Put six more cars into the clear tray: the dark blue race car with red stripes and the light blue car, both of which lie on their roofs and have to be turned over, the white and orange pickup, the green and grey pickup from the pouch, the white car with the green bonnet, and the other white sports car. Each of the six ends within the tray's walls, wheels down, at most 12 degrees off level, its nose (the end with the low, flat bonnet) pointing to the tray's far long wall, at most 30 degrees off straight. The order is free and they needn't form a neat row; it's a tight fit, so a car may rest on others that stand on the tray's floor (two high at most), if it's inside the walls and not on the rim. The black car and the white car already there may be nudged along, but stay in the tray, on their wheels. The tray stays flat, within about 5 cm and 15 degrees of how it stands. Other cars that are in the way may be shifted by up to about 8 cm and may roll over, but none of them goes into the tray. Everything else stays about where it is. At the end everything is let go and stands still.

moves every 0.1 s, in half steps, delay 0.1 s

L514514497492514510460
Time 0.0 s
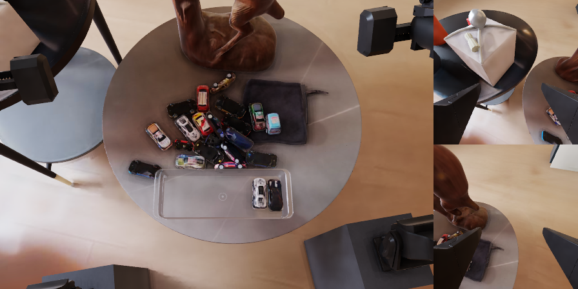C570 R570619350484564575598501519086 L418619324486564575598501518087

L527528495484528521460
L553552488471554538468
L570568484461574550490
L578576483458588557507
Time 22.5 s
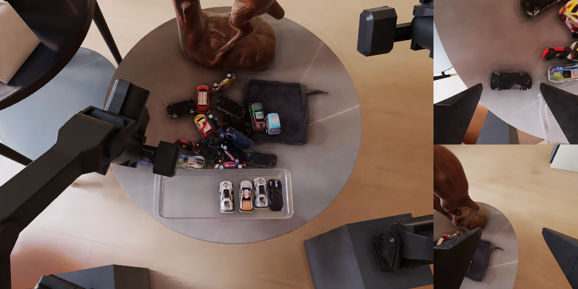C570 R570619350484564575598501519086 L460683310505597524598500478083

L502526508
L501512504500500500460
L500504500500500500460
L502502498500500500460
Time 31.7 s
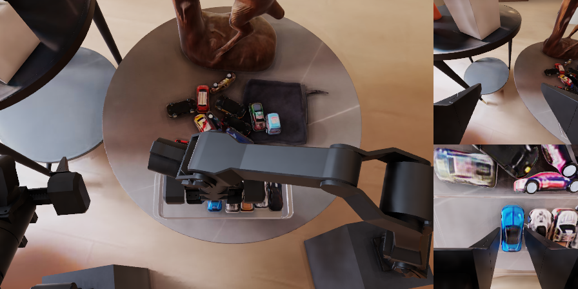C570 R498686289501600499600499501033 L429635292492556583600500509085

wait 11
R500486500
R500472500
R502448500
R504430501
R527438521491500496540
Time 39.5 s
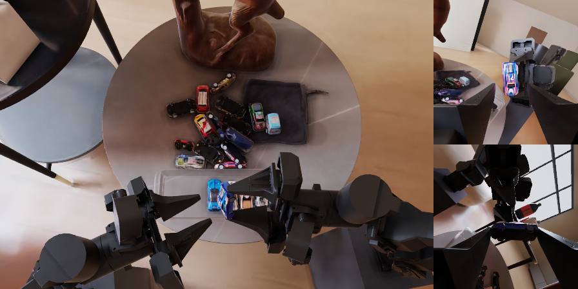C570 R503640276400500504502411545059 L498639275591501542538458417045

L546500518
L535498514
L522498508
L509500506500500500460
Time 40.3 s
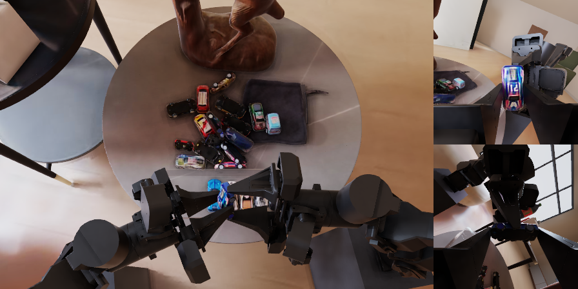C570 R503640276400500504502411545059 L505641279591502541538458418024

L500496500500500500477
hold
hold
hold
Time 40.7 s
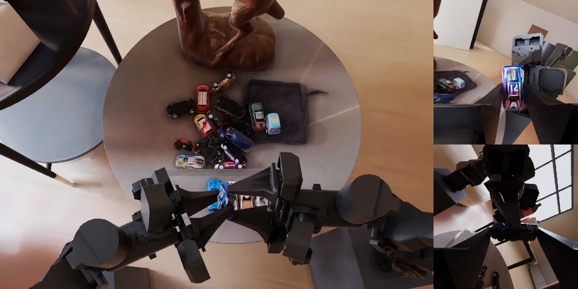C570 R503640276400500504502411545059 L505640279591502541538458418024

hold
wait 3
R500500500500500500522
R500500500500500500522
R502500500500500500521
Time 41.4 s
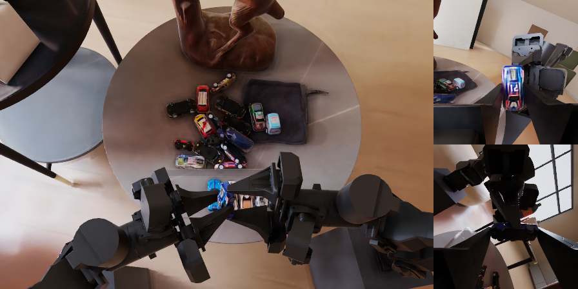C570 R503640276400500504502411545079 L505640279591502541538458418024

hold
R516502499
R533502500
R563500510489512496500
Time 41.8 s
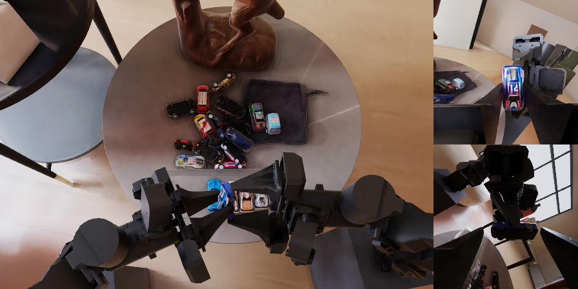C570 R506640276400500504502411545081 L505640279591502541538458418024

R588498522476522490500
R606498551450544485500 L494512503512498520490
R614500572430560483500 L491518508524496538490
R620490583421576493500 L485534515540502570490
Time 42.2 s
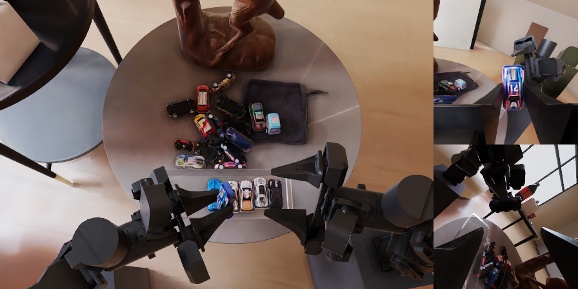C570 R526639285406513530511428568081 L504643279590511542543469415024

R622488584423584501500 L478542521550508592490
R622488584426592508500 L472546522557522603490
R622490584429598512500 L473548519550534602490
R622492582434600519500 L473548519541550598490
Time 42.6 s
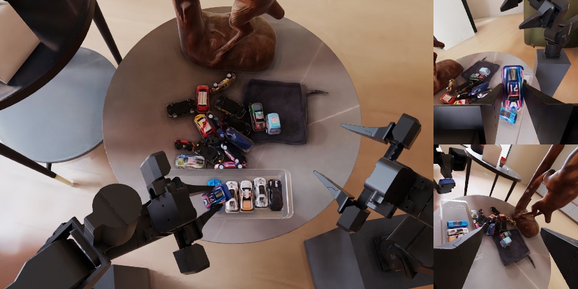C570 R550635302437537569561469573081 L499651283576552540529527408024

R622490582441604524500 L475550517537560597490
R596494563457582521500 L474552515528574590490
R570494546472560516500 L478554510519584586490
R535496524487530509500 L478552512509594576490
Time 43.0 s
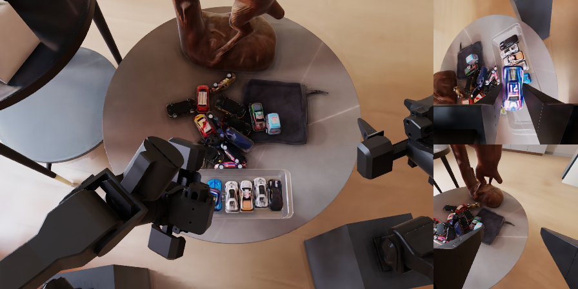C570 R570634315475555580595497531081 L493661285547586521459542419024

R511498506495510505500 L480550510499602569490
L474552513487606558490
L478550510477610549490
L480540510476586535490
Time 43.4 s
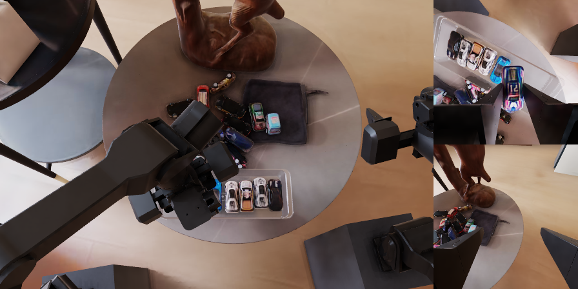C570 R571634316479557579597500526081 L489671288513599490405510471024

L487528505480564522490
L494514503488530511490
L498504500496510503490
hold
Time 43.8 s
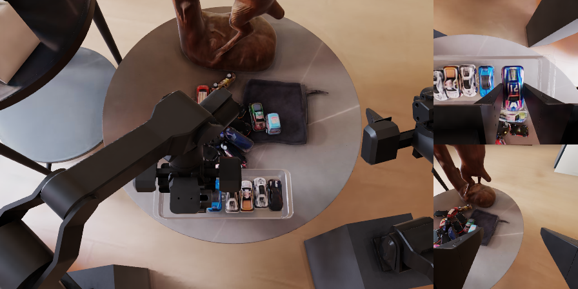C570 R571634316478557579596500526081 L487675288500598479400499499024

hold
hold
hold
L500516502
L500534502
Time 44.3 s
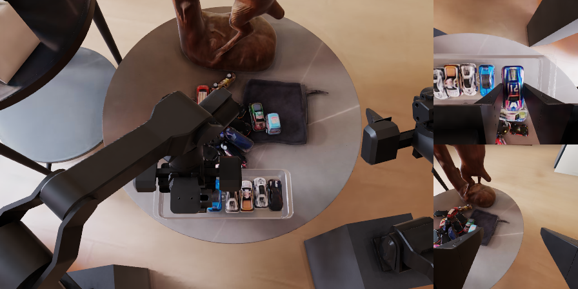C570 R571634316478557579596500526081 L487675288500598479400499499024

L502550502
L502558502
L508542500
L515524501
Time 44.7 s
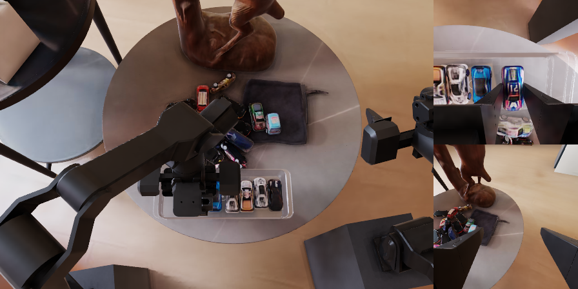C570 R571634316478557579596500526081 L488685289500598480400500499024

L516508501
L516502501
L511498502500500500514
L504500499498500500511
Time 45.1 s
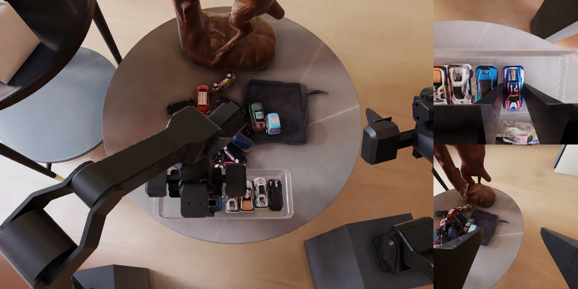C570 R571634316478557579596500526081 L491686289500598480400499499024

L500500500500500500510
hold
hold
hold
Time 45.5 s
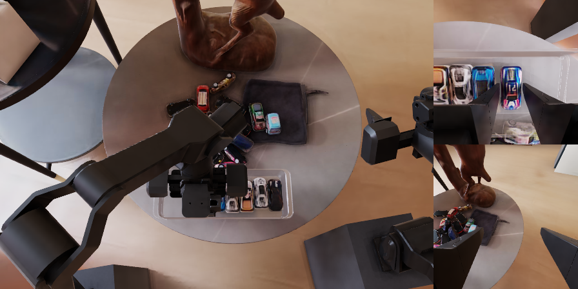C570 R571634316478557579596500526081 L490686289499598479400499499033

hold
L500484500
L500468500
L500442502500494500500
L498426502500490502500
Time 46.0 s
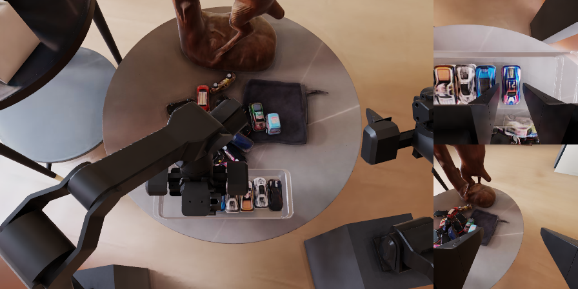C570 R571634316478557579596500526081 L491681289499598480400499498033

L498442511503456507540
L495470515504424511540
L492488524505396515530
L493496526505386517508
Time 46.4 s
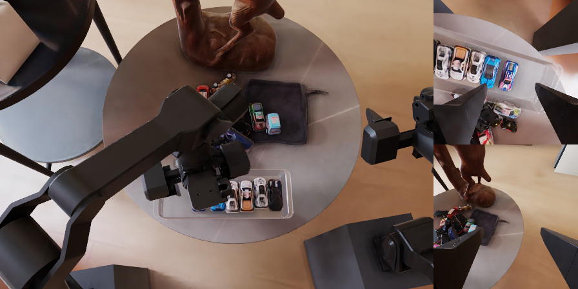C570 R571634316478557579596500526081 L489672291500598482411492455077

L491498526505382517500
L491500526505380515500
L493500526506380511500
L493502526506382511500
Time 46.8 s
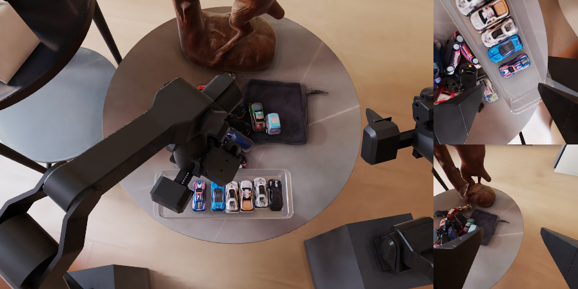C570 R571634316478557579596500526081 L488672297500599487476487404077

L492506524506380509500
L493506526505380507500
L492508524505380507500
L492508524505382505500
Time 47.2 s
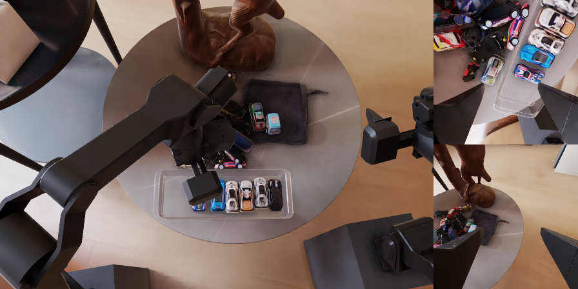C570 R571634316478557579596500526081 L486674301501600492556493417077

L492510524507382503500
L492510524506382501500
L494508520504406501500
L495506515504432499500
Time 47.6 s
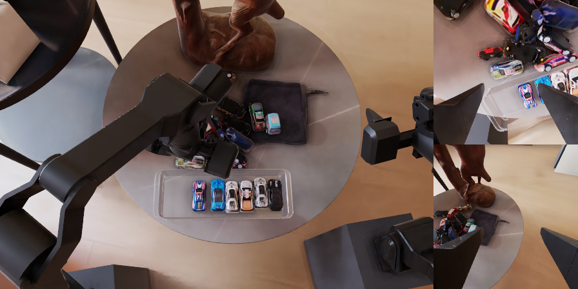C570 R571634316478557579596500526081 L485676306500600498598499481077

L498502509502468500500
L499500504500490500500
hold
hold
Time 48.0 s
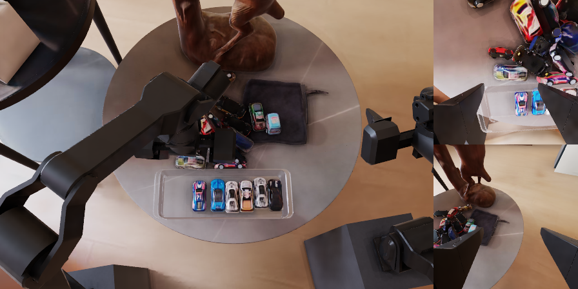C570 R571634316478557579596500526081 L485676307500600499600500494077

hold
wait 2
L500514500
L502530500
L500548500
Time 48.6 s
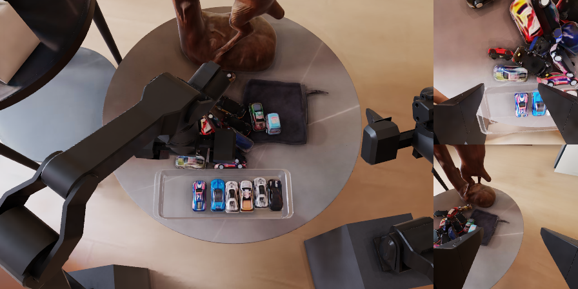C570 R571634316478557579596500526081 L485679307500600499600500494077

L500556500
L500544500
L500528500
L500510502502502500460
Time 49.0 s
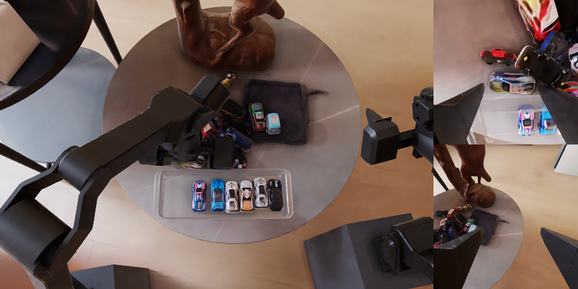C570 R571634316478557579596500526081 L485687307500600499600500494077

L500506500502502502460
L500502498500500502460
L500500498500500500460
L500500500500500500460
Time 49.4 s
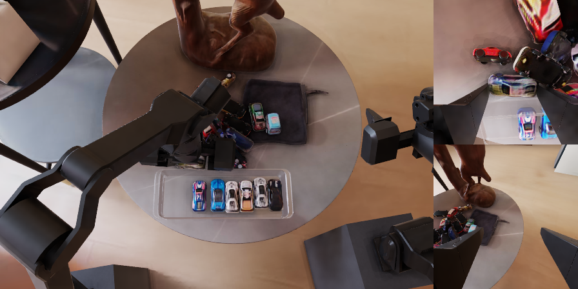C570 R571634316478557579596500526081 L485688307500600500600500493060

L498500498500500500460
hold
hold
hold
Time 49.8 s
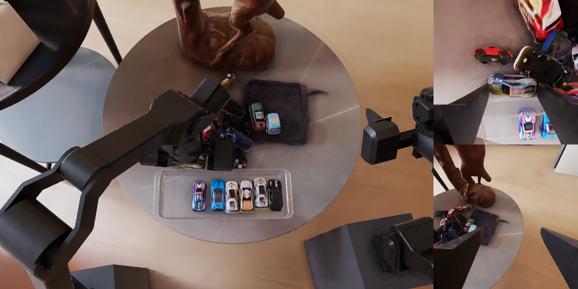C570 R571634316478557579596500526081 L484688307500600500600500494060

hold
L496498501
L492496502
L488472502
L488452502
L494432499500508500490
L495422493500516500490
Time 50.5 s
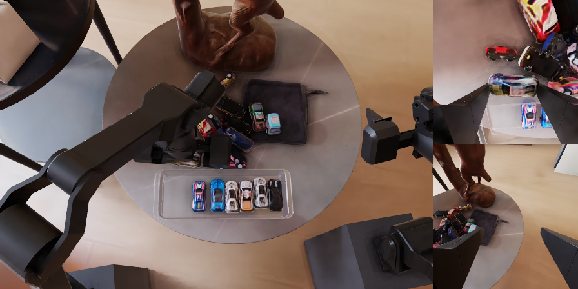C570 R571634316478557579596500526081 L482680307500600499600500493060

L495444476500552502490
L495474462500586502490
L493498452500612502490
L494502448502620502490
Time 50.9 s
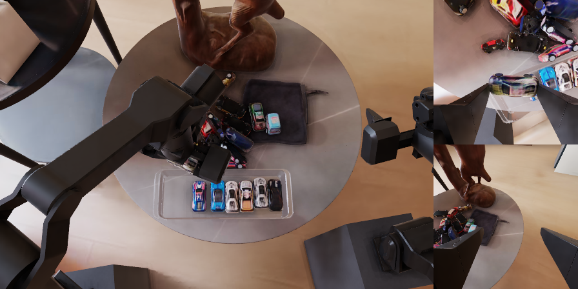C570 R571634316478557579596500526081 L481672300499600499583500444060

L494512448503624504490
L492516451503622504490
L492514461502596502490
L497510472502572500490
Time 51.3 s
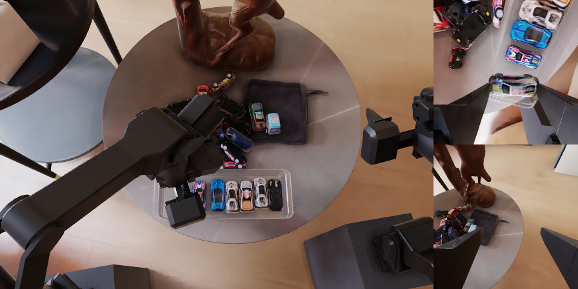C570 R571634316478557579596500526081 L480675290499600499516499401060

L500504488500534500490
L500500498500512500490
hold
hold
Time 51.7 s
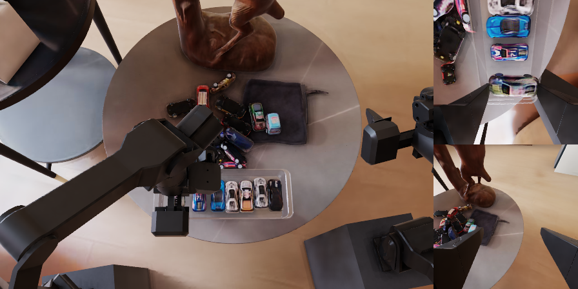C570 R571634316478557579596500526081 L479675289499600499501499400060

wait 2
L502516500
L500534500
L500552500
L500558502
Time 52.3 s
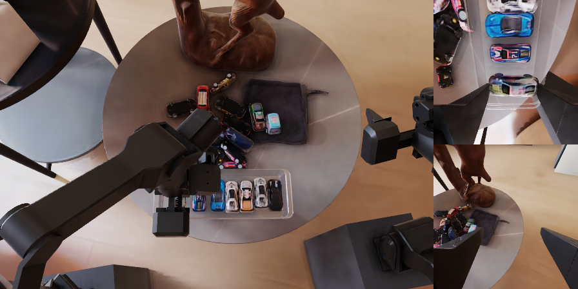C570 R571634316478557579596500526081 L479681289499600499501499400060

L508540500
L516520501
L520506500
L518502501
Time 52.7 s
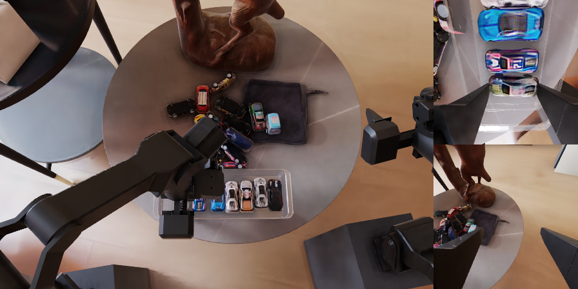C570 R571634316478557579596500526081 L482687289499600499501499400060

L511498502500498500514
L504500501500498500510
L500500500500498500510
hold
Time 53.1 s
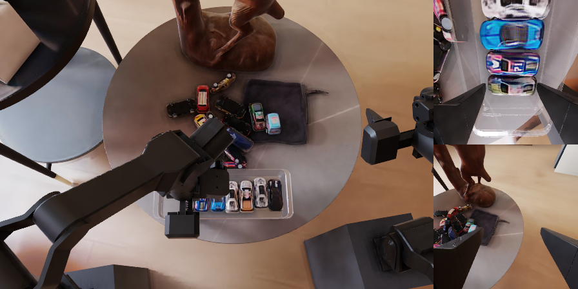C570 R571634316478557579596500526081 L483687289499600499502499400070

hold
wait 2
R481514508486506513500 L498488500
R460530514471510528500 L500472500
R429554524444530547500 L498446500
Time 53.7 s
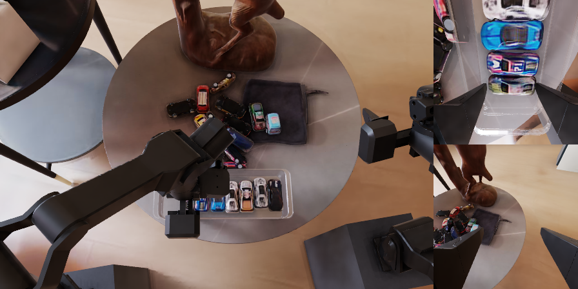C570 R568636317476562575597510523081 L483684289499600499502500400070

R408570532425546557500 L496428499502498500500
R397578536420562552500 L472422503512478489500
R401578535419574542500 L446426504521460480500
R399574534424584527500 L416430506529436470500
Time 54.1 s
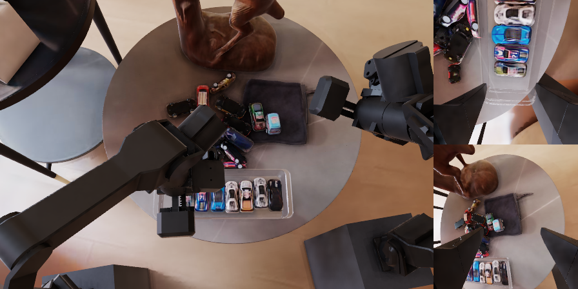C570 R549652324475587543586540469081 L478670290505600507516506401070

R401576535426590516500 L402428507536422463500
R399574534435596502500 L394430508539414460500
R403574535442602493500 L393428506539414460500
R422556527459582488500 L391428507541414459500
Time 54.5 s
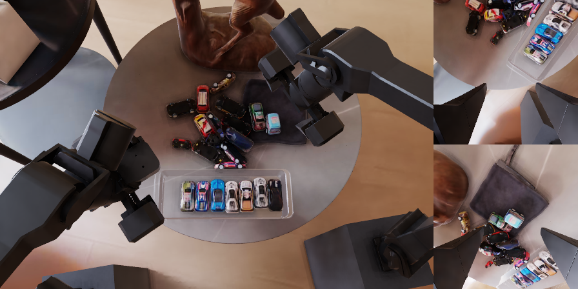C570 R529668331492599511542513410081 L458655291517590540569518430070

R445540521471562487500 L391428507545412459500
R471518510486528492500 L391428505547414460500
R490508502495510497500 L393428504548416462500
R500500500 L417444504539438472500
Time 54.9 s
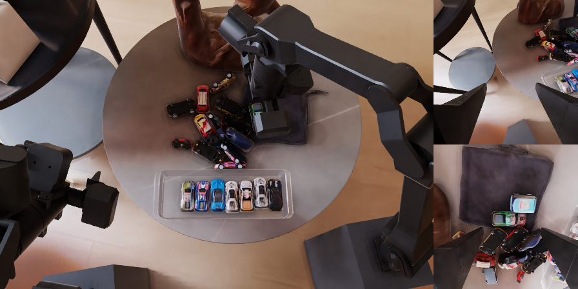C570 R522673333500600499516499401081 L436641293503568573599508488070

L443458501531458480500
L471480499515480491500
L492494500504494497500
hold
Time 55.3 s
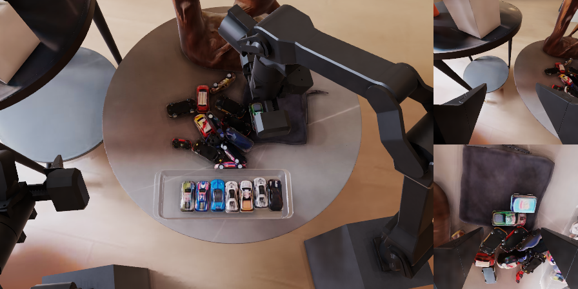C570 R522673333500600499516499401081 L429636293493558581600500509070

hold
R500516502
R501532504
R499550504
R498558502
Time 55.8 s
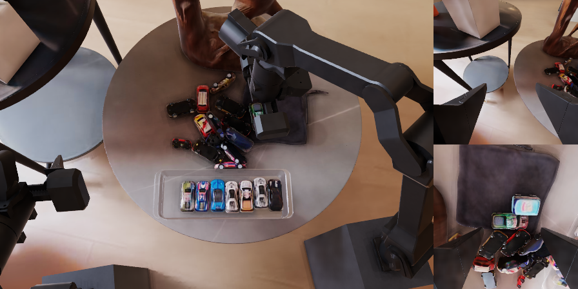C570 R522678333500600499516499401081 L429636293493558581600500509070

R498544500
R500528500
R500512502500500500460
R498506500500500500460
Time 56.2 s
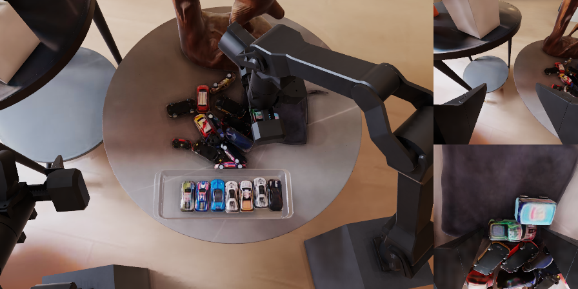C570 R522685333500600499516499401067 L429636293493558581600500508070

R498500500500500502460
R500500500500500500460
R500500500500500500460
R500500500500500500460
